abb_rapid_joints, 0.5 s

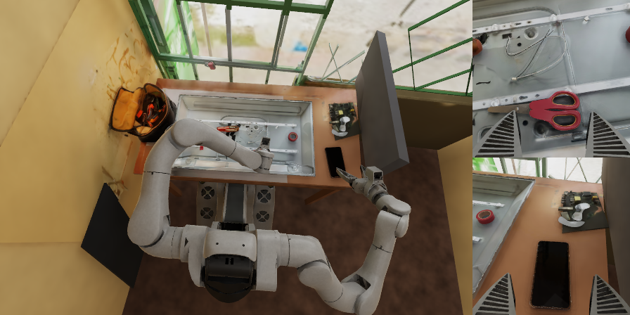R joints -127 -34 60 -125 23 -58 50, 372 -539 135, 69 12 -71, 17 -99 0, 107. L joints -16 0 124 -107 -163 -16 61, 446 -112 54, 41 -3 -91, -16 -99 -4, 97. Camera 17 -11 1236, 33 2 -95, 6 -100 0
T_ROB_R: MoveAbsJ [-127.3,-34.3,59.8,-125.0,22.6,-58.3,50.1], vmax, fine, tool0;
T_ROB_R: g_MoveTo 106.8;
T_ROB_L: MoveAbsJ [-15.6,-0.5,123.8,-106.5,-162.5,-16.3,60.7], vmax, fine, tool0;
T_ROB_L: g_MoveTo 96.9;

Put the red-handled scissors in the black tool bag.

T_ROB_R: g_MoveTo 108.3;
T_ROB_L: MoveAbsJ [-15.9,-2.7,126.6,-104.5,-164.0,-17.1,57.2], vmax, fine, tool0;
T_ROB_L: g_MoveTo 91.3;
